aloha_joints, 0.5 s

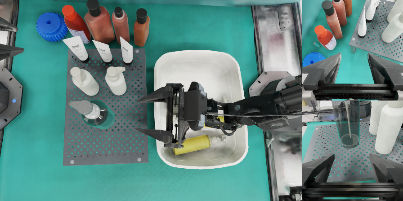R joints 17 -1 46 37 -34 -23, -69 -12 183, 5 96 -27, 100 -6 -5, 64. L joints 22 -58 47 -1 54 1, 80 261 278, 26 -68 -68, -93 -36 0, 46. Camera -127 -8 691, 18 -5 -98, 0 -100 5
[0.379, -1.016, 0.825, -0.018, 0.935, 0.015, 0.71, 0.296, -0.013, 0.801, 0.642, -0.592, -0.399, 0.98]

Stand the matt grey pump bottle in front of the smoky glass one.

[0.379, -1.016, 0.825, -0.018, 0.935, 0.015, 0.71, 0.070, -0.264, 0.887, 0.800, -0.013, -0.603, 1.00]
